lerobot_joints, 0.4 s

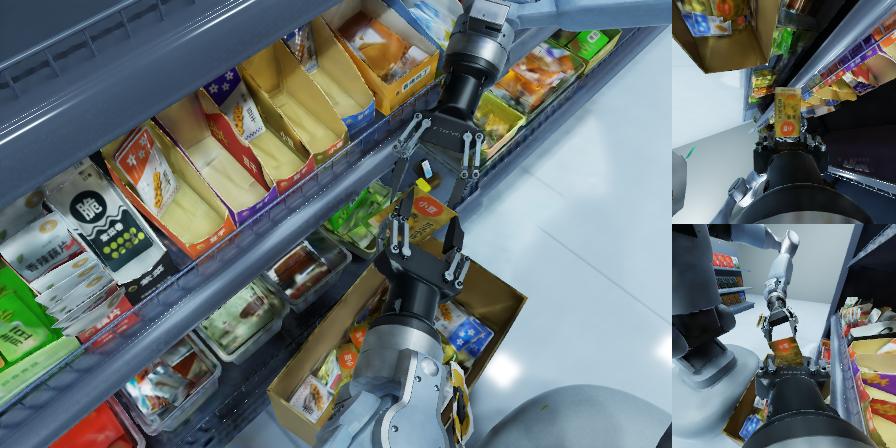R joints 8 46 -57 74 49 14 -73, 424 -37 628, -34 82 -46, 92 40 4, 64. L joints -21 -34 98 -119 144 18 25, 402 -31 663, 50 -85 -18, 82 41 39, 58. Camera 228 291 1179, 38 -37 -85, -69 -72 0
{"right_j1.pos": 8.4, "right_j2.pos": 45.9, "right_j3.pos": -57.1, "right_j4.pos": 73.8, "right_j5.pos": 49.4, "right_j6.pos": 14.0, "right_j7.pos": -73.5, "right_grip.pos": 62, "left_j1.pos": -20.5, "left_j2.pos": -33.7, "left_j3.pos": 98.4, "left_j4.pos": -119.4, "left_j5.pos": 144.4, "left_j6.pos": 18.3, "left_j7.pos": 24.9, "left_grip.pos": 56}

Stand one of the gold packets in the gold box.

{"right_j1.pos": 8.4, "right_j2.pos": 45.9, "right_j3.pos": -57.1, "right_j4.pos": 73.8, "right_j5.pos": 49.4, "right_j6.pos": 14.1, "right_j7.pos": -73.5, "right_grip.pos": 74, "left_j1.pos": -20.5, "left_j2.pos": -33.7, "left_j3.pos": 98.4, "left_j4.pos": -119.5, "left_j5.pos": 144.4, "left_j6.pos": 18.2, "left_j7.pos": 25.0, "left_grip.pos": 50}
